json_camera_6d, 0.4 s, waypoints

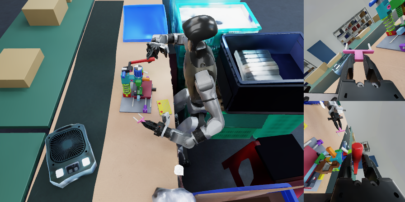R -16 -215 1061, -28 79 -55, -24 -61 -75, 20. L -33 99 967, -91 -37 20, 28 -16 95, 20. Camera 948, 0 -61 -79
{"right": {"position": [-0.016, -0.215, 1.061], "rotation": [0.927, 0.080, -0.367, -0.245, -0.613, -0.751], "gripper": 0.020}, "left": {"position": [-0.033, 0.099, 0.967], "rotation": [0.322, -0.913, -0.252, 0.277, -0.164, 0.947], "gripper": 0.020}}

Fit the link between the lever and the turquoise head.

{"right": {"position": [-0.016, -0.216, 1.061], "rotation": [0.927, 0.080, -0.367, -0.245, -0.614, -0.751], "gripper": 0.000}, "left": {"position": [-0.062, 0.026, 0.991], "rotation": [0.656, -0.754, -0.012, 0.253, 0.205, 0.946], "gripper": 0.000}}
